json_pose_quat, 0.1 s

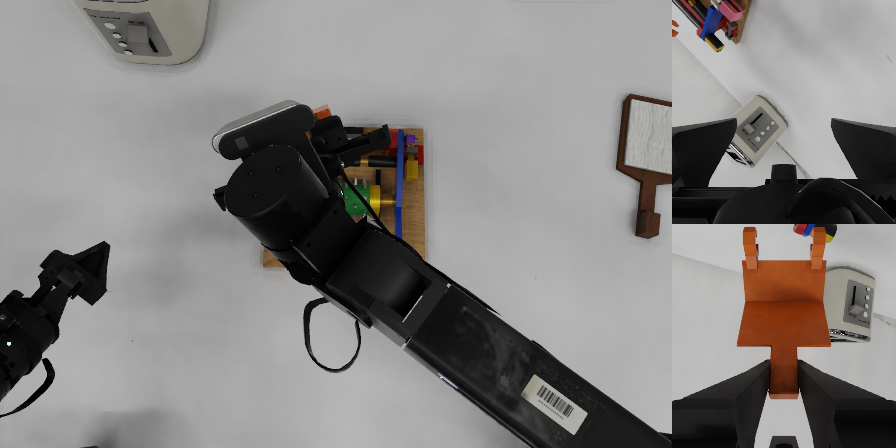R 392 53 251, 85 21 -49, -32 93 -16, 22. L 244 281 174, 72 -19 -66, -39 68 -62, 87. Camera 160 5 759, 24 0 -97, 2 -100 0
{"right": {"position": [0.392, 0.053, 0.251], "rotation": [0.506, -0.183, 0.843, 0.015], "gripper": 0.022}, "left": {"position": [0.244, 0.281, 0.174], "rotation": [0.335, -0.323, 0.853, -0.237], "gripper": 0.087}}

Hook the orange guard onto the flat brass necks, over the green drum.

{"right": {"position": [0.402, 0.028, 0.236], "rotation": [0.462, -0.106, 0.881, 0.009], "gripper": 0.000}, "left": {"position": [0.245, 0.289, 0.174], "rotation": [0.370, -0.326, 0.840, -0.229], "gripper": 0.088}}
